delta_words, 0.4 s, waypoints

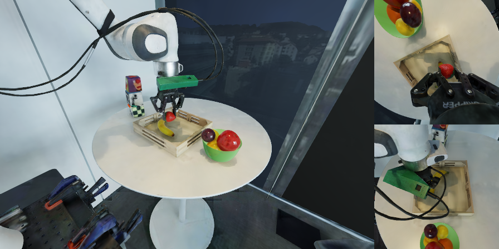R -68 266 535, 2 100 2, -90 3 -43, 44. Camera 397, 1 49 87, 100 -3 0

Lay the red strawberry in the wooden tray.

R right 18 down 27 away 120 tipnear 1 cw 1 tipleft 1 close 41
